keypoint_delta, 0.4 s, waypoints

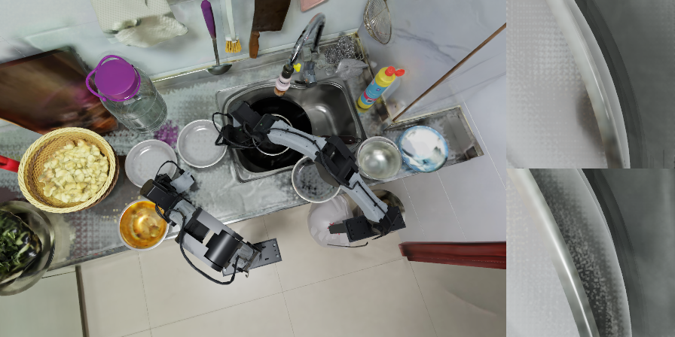R -108 1045 347, -70 71 -11, 71 70 4, 52. L -324 1052 205, -41 72 56, 42 69 -59, 46. Camera 1085, 0 97 23, 100 0 0

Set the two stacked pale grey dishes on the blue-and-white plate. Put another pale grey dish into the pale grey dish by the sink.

R497501502502505512504503512 L500499500503505497498499502
